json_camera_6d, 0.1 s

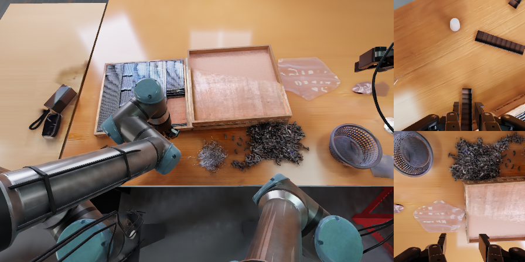R 397 -148 457, 2 -6 100, -100 0 2, 48. L -126 19 819, 1 42 91, -90 -38 19, 25. Camera 787, -2 -42 -91
{"right": {"position": [0.397, -0.148, 0.457], "rotation": [0.003, 0.998, 0.064, -1.000, 0.002, 0.022], "gripper": 0.048}, "left": {"position": [-0.126, 0.019, 0.819], "rotation": [-0.427, 0.825, -0.371, -0.904, -0.383, 0.189], "gripper": 0.025}}

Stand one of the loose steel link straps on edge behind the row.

{"right": {"position": [0.397, -0.148, 0.457], "rotation": [0.003, 0.998, 0.064, -1.000, 0.002, 0.022], "gripper": 0.048}, "left": {"position": [-0.128, 0.025, 0.825], "rotation": [-0.414, 0.829, -0.375, -0.910, -0.371, 0.184], "gripper": 0.026}}
